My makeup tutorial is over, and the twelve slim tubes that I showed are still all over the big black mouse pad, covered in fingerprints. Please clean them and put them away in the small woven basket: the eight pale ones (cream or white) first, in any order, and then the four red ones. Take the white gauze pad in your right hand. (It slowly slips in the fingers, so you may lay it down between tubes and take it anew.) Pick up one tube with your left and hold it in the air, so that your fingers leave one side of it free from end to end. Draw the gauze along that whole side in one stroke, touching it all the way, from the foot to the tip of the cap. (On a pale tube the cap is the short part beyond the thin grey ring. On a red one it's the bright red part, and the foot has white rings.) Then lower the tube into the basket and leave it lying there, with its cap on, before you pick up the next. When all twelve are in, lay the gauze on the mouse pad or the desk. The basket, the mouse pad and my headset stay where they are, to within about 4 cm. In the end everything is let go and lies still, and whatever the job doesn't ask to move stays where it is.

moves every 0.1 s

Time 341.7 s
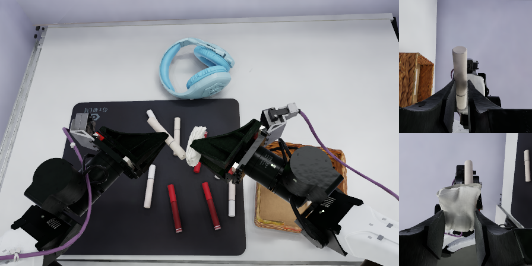C564 R495627307419504559506600501038 L476633320561508579502400508014

R528514509496508496490 L498499502
R540516546495519496490 L501499498
R551517572494527495490 L503499496500503500490
R561514587494532496490 L514496502498505503490
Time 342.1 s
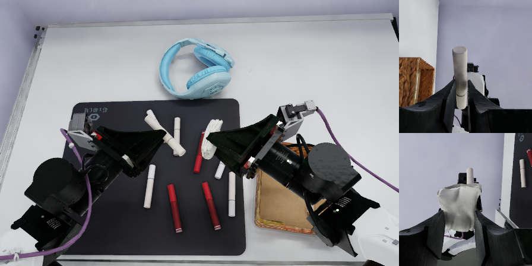C564 R504627314426506567506600499038 L475634321559509580503400509014

R564509591495533497490 L525492509497507507490
R567501589497532498490 L549486519494511513490
R572497587498531499490 L568482524493515519490
R579497582499531499490 L585489521492520525490
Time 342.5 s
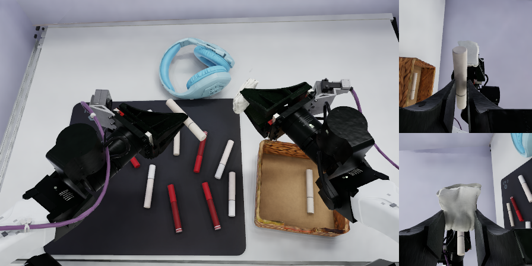C564 R521628338446509584507600494038 L489629329564520575513402514014

R584499578499531500490 L590501517491521529490
R589500571499530500490 L591519507490523533490
R593500566500530500490 L592530497489524536490
R598499560501529500490 L587543484490525537490
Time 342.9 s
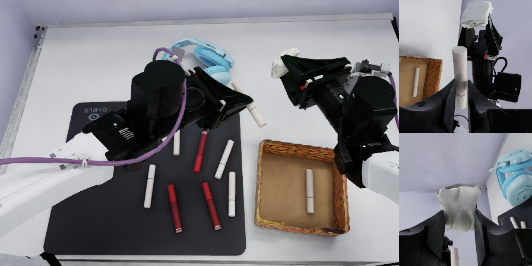C564 R544630357468511594506599490038 L520629334569543558541411517014

R602499555502529500490 L582550475490526538490
R603500547501528500490 L571562463491527538490
R603501540501527500490 L563569456491527538490
R589500530502523500490 L547579448491527537490
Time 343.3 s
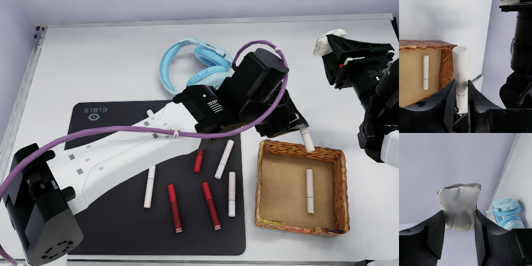C564 R570631369490512599504599489038 L547644327564568537570429509014

R577500522502520500490 L536584444491526536490
R564501516501517500490 L518584449492523533490
R558499513501516500490 L507580456492519529490
R547497509501513499490 L495568467493514524490
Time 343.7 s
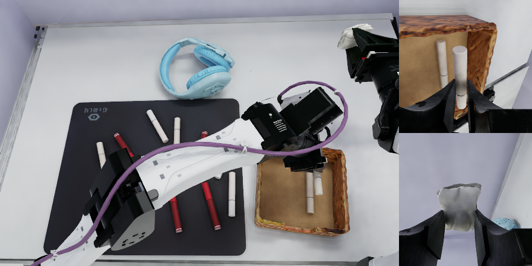C564 R583632373499511599503599489038 L557670313547586519588453497014

R538498506501511500490 L491555478494509518490
R530499504501510500490 L491536486496506512490
R527499504501509500490 L494522489498505508490
R527499504501509500490 L498509491500504504490
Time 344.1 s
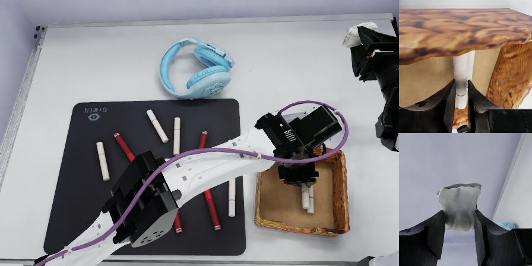C564 R585632374501511599503599489038 L554683310536593513593464496014

R528499503500509500490 L500502493500504502490
R524499503500508500490 L501500492500504502490
R518498502500507500490 L501500492500504502490
R509500501500505500490 L501500492500504501490
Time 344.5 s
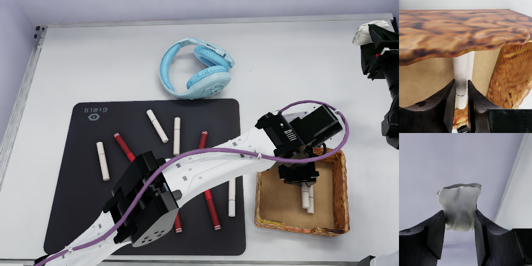C564 R590631374506510599503599490038 L554683310536593513593465496014

R504502501 L500501492500504502490
R502503500 L499503493500503502490
R500502500 L499502494
L500502495
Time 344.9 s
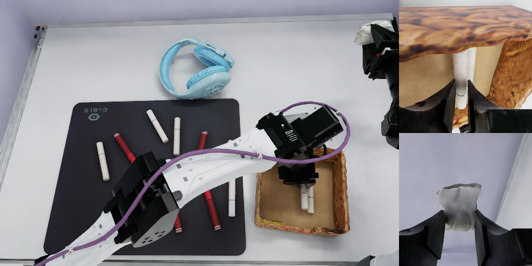C564 R591632374509510599502599490038 L554683309535593512594466494014

L501501497
R498501499
R498501499
R498501499
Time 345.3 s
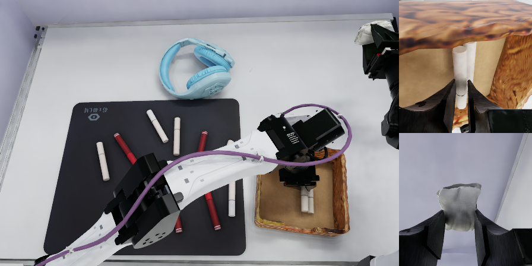C564 R591632374509510599502599490038 L554683308534593512594466493014

R498501499 L500499502
L500499502
L501499501
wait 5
L500500500500500500521
L500500500500500500521
L500500500500500500519
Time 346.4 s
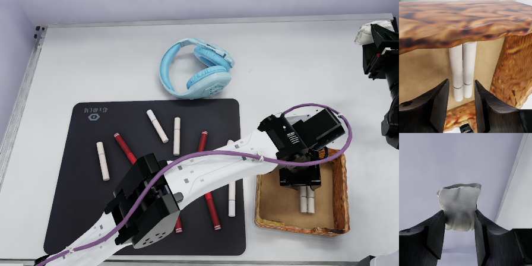C564 R591632374509510599502599490038 L554683308535593512594466493033

hold
hold
hold
hold
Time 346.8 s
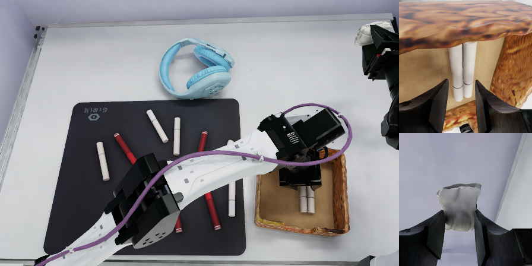C564 R591632374509510599502599489038 L554683308535593512594466493034

L501490501501500498500
L502480501502500496500
L498455505504500493500
L494431509507499490500
L472421517509498492500
L449417526511497494500
L423438532510496502500
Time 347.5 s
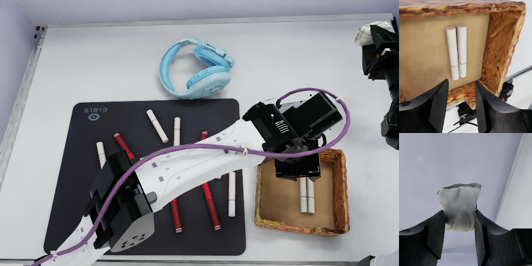C564 R591632374509510599502599489038 L548666311539590517592461492034

L410463536509495507500
L404489529507496513500
L402505517504498516500
L403510506502499517500
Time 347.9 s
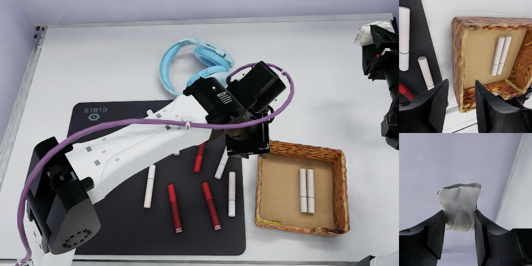C564 R591632374509510599502599489038 L520663321527593524596473496034

L403508501502500516500
L403508495502500515500
L403511490501500515500
L405517483499500515500
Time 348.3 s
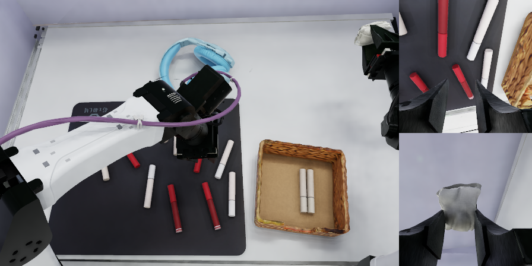C564 R591632374509510599502599489038 L491668320512597523599488499034

L409522478498500515500
L417528475498501514500
L426531474498501512500
L448527481500502508500
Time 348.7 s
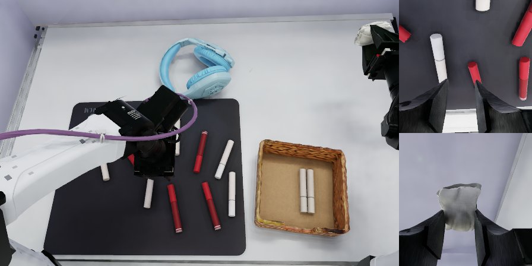C564 R591632374509510599502599489038 L466677312497599517600503500034

L465523489501501505500
L483512497503501502500
L491505500503501500500
L493501501503500500500
